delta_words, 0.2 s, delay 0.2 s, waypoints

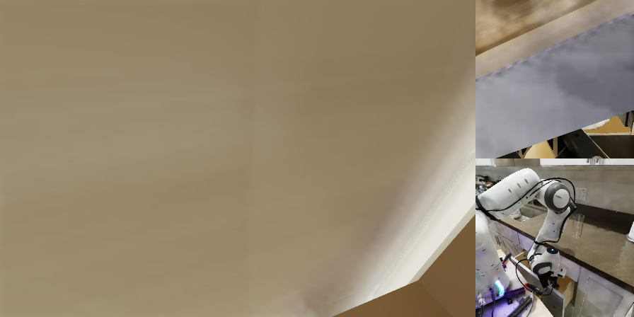R -122 1316 857, 0 100 0, 7 0 100, 58. Camera 997, 0 58 82, 100 0 0

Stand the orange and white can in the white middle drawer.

R left 5 down 16 near 5 ccw 3 close 40
